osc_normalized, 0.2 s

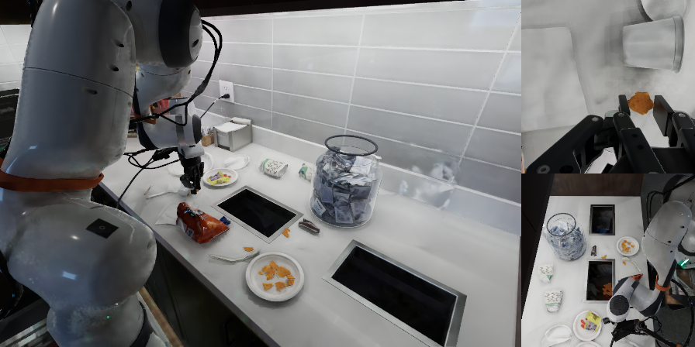R 406 419 38, 0 0 -100, 87 48 0, 30. Camera 16 -346 574, 60 62 -50, 72 -70 -1

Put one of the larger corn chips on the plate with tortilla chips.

[-0.008, -0.047, 0.085, 0.000, 0.000, 0.000, 0.32]
